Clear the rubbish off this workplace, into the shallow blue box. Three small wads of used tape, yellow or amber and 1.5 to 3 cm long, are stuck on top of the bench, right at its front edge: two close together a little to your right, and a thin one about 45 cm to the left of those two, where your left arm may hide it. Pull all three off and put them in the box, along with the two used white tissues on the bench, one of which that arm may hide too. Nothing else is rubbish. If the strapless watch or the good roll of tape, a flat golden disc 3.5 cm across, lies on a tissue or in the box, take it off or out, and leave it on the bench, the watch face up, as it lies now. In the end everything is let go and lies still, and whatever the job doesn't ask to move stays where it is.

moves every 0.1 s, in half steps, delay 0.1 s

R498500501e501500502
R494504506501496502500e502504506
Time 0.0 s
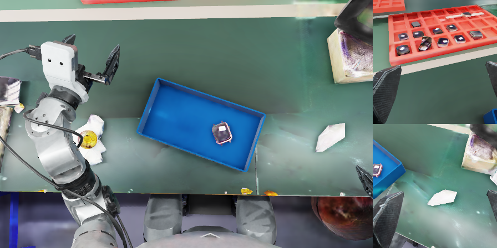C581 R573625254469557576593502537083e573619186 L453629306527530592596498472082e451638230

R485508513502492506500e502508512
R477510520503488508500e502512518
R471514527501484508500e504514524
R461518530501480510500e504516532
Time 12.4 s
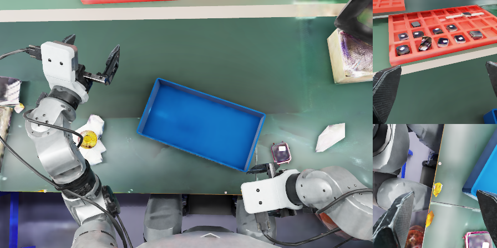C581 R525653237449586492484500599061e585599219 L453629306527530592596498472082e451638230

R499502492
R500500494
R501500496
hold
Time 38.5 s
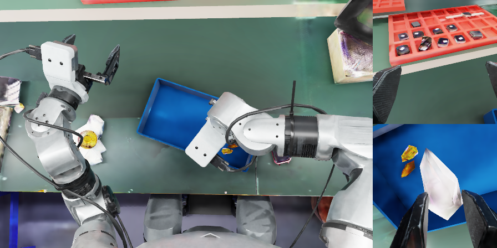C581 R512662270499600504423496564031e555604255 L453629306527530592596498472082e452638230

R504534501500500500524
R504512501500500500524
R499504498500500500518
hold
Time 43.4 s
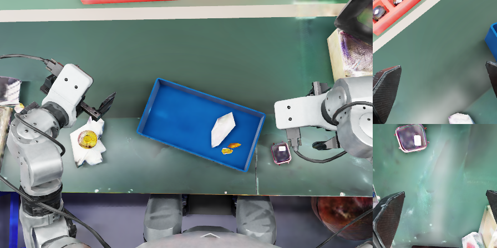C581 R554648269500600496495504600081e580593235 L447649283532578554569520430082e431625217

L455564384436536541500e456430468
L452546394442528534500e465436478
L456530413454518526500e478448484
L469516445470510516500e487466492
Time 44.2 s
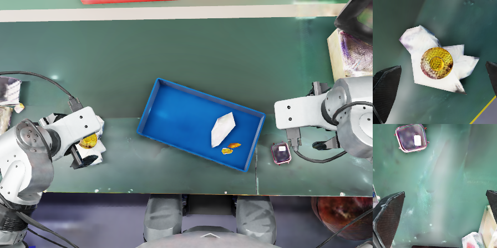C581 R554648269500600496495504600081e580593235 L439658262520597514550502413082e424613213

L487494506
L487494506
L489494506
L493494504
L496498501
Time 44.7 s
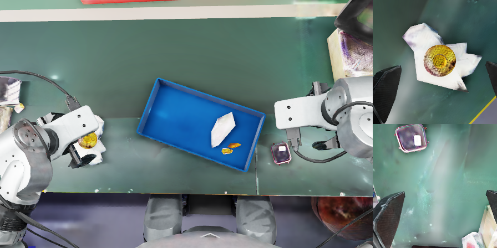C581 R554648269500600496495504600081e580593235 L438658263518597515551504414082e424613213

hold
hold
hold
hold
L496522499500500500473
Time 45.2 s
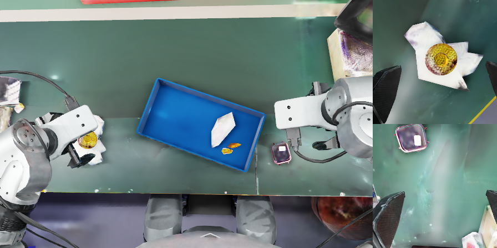C581 R554648269500600496495504600081e580593235 L438658263518597515552504414082e424613212

L492540501499500498473
L494540500499502498486
L499532498
L502526499
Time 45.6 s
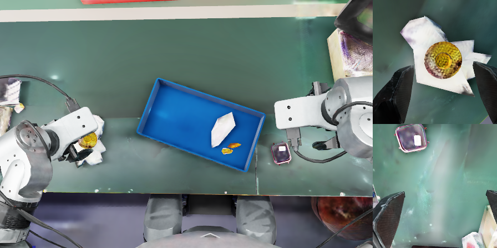C581 R554648269500600496495504600081e580593235 L436664263519597515552503414056e424615212

L504522499e500498500
L504518499e498496501
L508510497499502498463
L508506497499502498463
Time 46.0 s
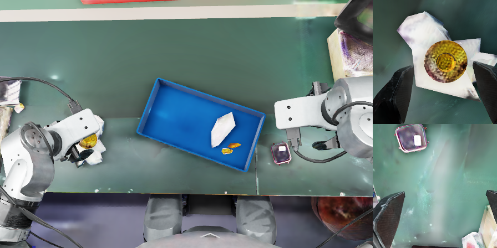C581 R554648269500600496495504600081e580593235 L436666263517597515552504414042e424615212

L508504499499502498478
L508504497499502496488
L508502497499500496488
L506502498499500498488
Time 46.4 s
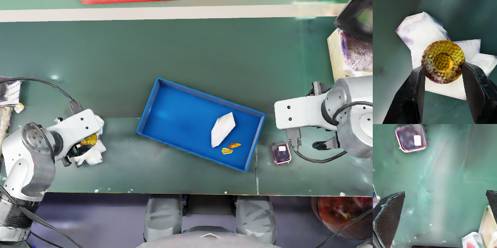C581 R554648269500600496495504600081e580593235 L436666263518597515551504414032e424615212

L504480499
L502458499
L501462502
L501480502
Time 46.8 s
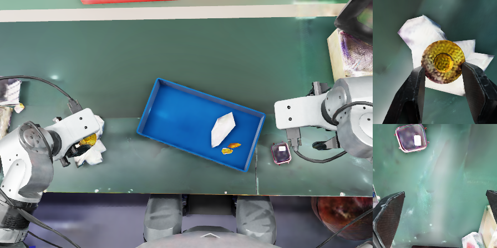C581 R554648269500600496495504600081e580593235 L437662263518597515551504414032e424614212

L501494502
L499494503
L498496501
L497496503
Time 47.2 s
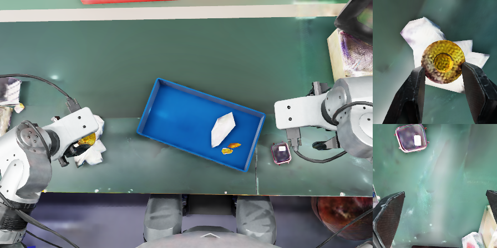C581 R554648269500600496495504600081e580593235 L437661263518597515551504414032e424613212

L499496503
L498498501
hold
hold
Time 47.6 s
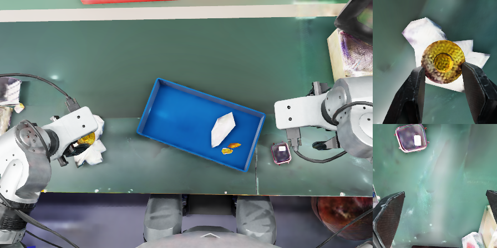C581 R554648269500600496495504600081e580593235 L437661263518597516552504414032e424613211

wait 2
L478500499501488496490
L456502496504474492490
L441502499505466490490
L440502503509464489490
L438504504509462491490
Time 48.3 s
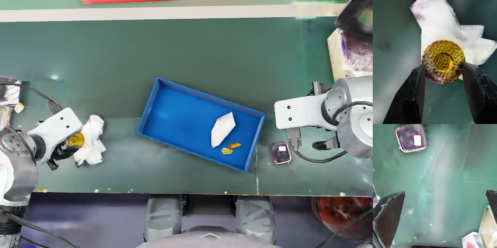C581 R554648269500600496495504600081e580593235 L428662262520596519566501425032e424614209

L439508499508462491490
L437512500508462491490
L438518498507462489490
L448530496505468490490
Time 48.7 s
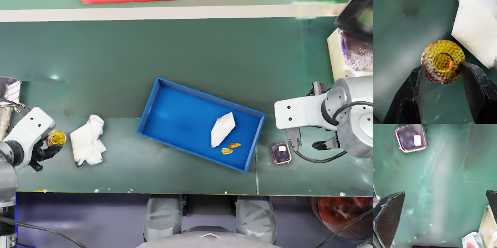C581 R554648269500600496495504600081e580593235 L417664261520594528582500442032e425616207

L460536499504476494490
L472534499503484497490
L485526499499492498490
L495518497
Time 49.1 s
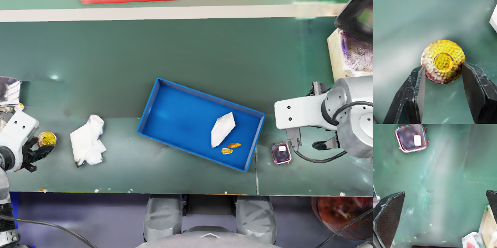C581 R554648269500600496495504600081e580593235 L412669261520593532588498453032e426618208

L499512498498500501524
L501508497498502501524
L501506497498502501516
L501506497
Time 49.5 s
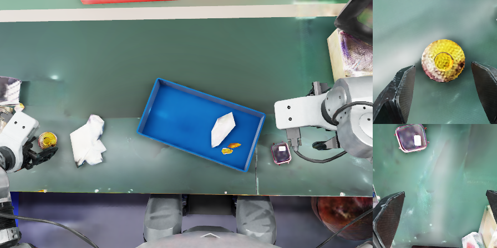C581 R554648269500600496495504600081e580593235 L412670261520593532588497453055e426619208

L502504499
L502504499
L502504499
L501490497
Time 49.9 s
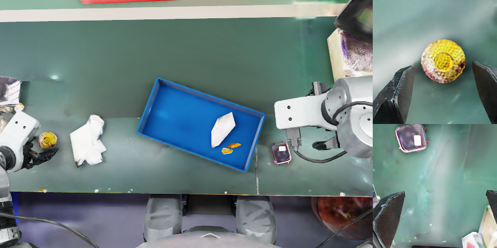C581 R554648269500600496495504600081e580593235 L412670261520593532588498452055e426619208

L501478497
L502468493
L500460494
L501470496
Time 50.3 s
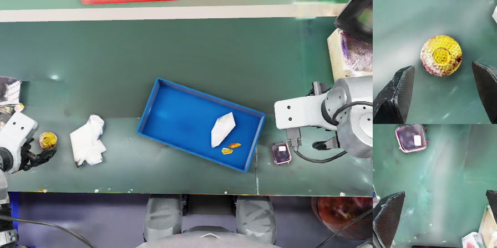C581 R554648269500600496495504600081e580593235 L411666259519593530588498452055e425617207

L501480502
L499490504
L499492504
L499494503
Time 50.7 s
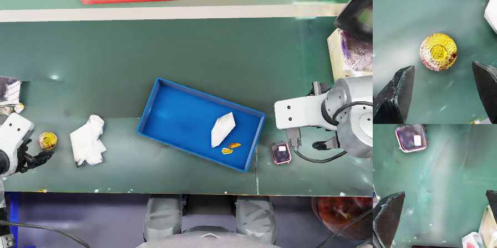C581 R554648269500600496495504600081e580593235 L411665259519593531588498452055e425616206

L499494503
L499494503
hold
hold
hold
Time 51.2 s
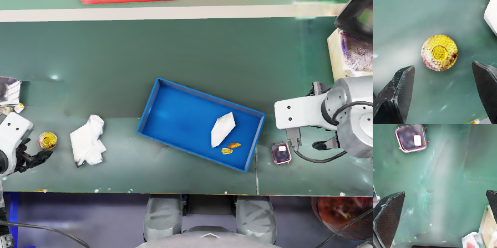C581 R554648269500600496495504600081e580593235 L411665259519593531588498452055e425616205

hold
L499502496501502504500e501500496
L498504488499512509500e500500487
L497504478497526518500e501498478
L496506468496542527500e503496470
L497508454494554532500e504494461
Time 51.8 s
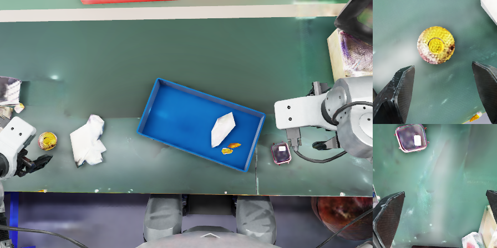C581 R554648269500600496495504600081e580593235 L411665255515595527581504442055e425615202

L501506447490564533500e505490458
L504504442485568532500e505488458
L507502439481570532500e506484460
L506502437480566528500e506484462
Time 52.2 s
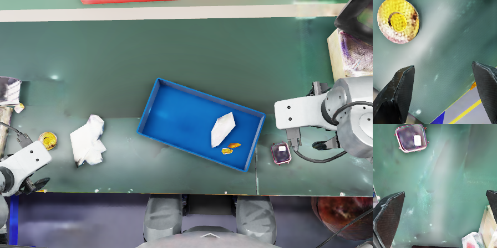C581 R554648269500600496495504600081e580593235 L411666244504599514551509414055e426613195

L506500441480560523500e508484466
L505500452483548518500e506486473
L504500467489530512500e504492482
L503502482495514504500e503498491
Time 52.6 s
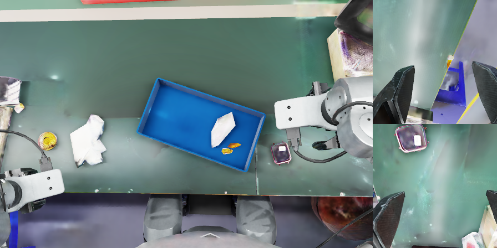C581 R554648269500600496495504600081e580593235 L412666235495600503521504402055e426610190

L500502494
L498504494
L497504492
L500504494
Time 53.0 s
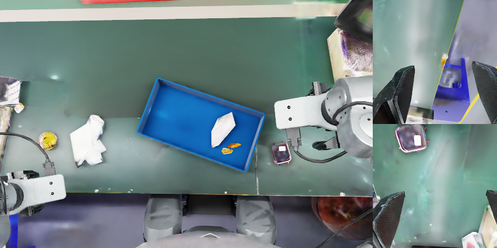C581 R554648269500600496495504600081e580593235 L412666235495600503519504402055e427610189

L500504494
L499502496
L499502496
hold
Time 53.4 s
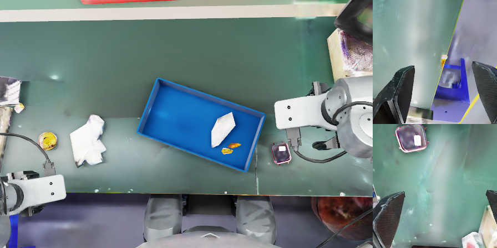C581 R554648269500600496495504600081e580593235 L412666235495600503520504402055e427610189

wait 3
L496508499500500500465
L490514501500500500465
L490516501498500501479
L496516501
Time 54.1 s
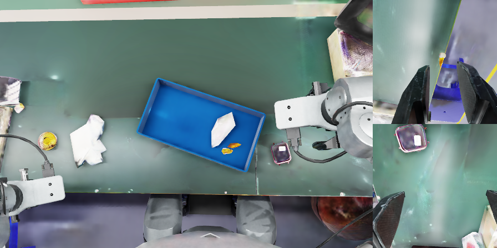C581 R554648269500600496495504600081e580593235 L410668234495600502520503402021e426610190

L498516501e494490508
L500518500e496490506
L502518499
L504512501
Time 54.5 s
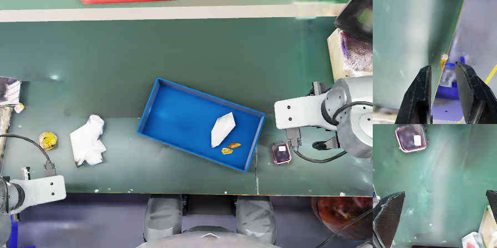C581 R554648269500600496495504600081e580593235 L410670234494600501519502402020e426609191

L503508501
L504508499
L504508501
L504508501
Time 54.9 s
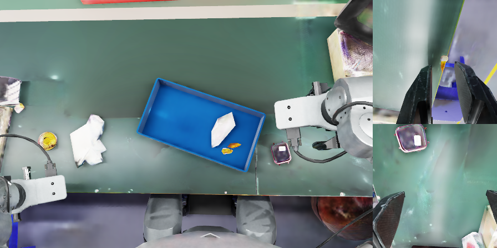C581 R554648269500600496495504600081e580593235 L410670234494600501518502402019e426609191

L504508499
L504508501
L504508501
L504508501
L504508501
L504508501
L504508501
L504508501
L504508501
L505502503
L503498503
L503502503
L504506505
L503506503502500499480
L503506501501500497480
L504500499501500497492
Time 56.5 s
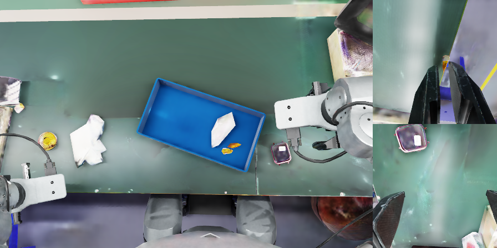C581 R554648269500600496495504600081e580593235 L410670234494600500519502402002e426609191

hold
L503502501
L503502503
L503490503
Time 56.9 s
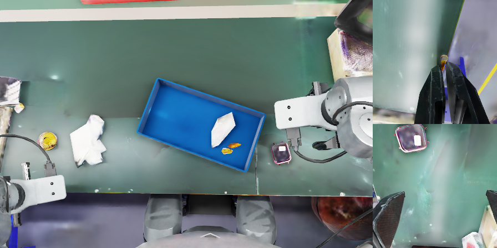C581 R554648269500600496495504600081e580593235 L410670234494600501519502402002e426609191

L503480501
L504470507
L503464516
L503476514e494480506
